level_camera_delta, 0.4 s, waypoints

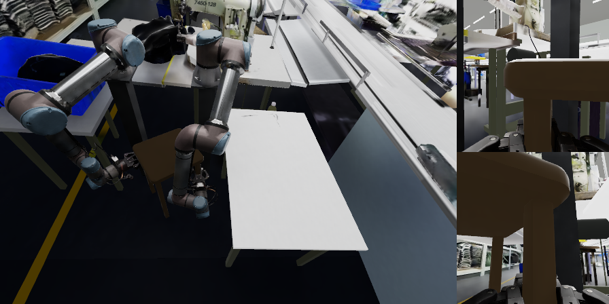R -79 1101 787, -20 -23 95, 98 0 20, 34. L -420 1055 816, 69 1 72, 72 0 -69, 31. Camera 724, 9 76 64, 99 -11 0

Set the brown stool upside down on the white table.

R508409390467494500466 L507416382466493501469
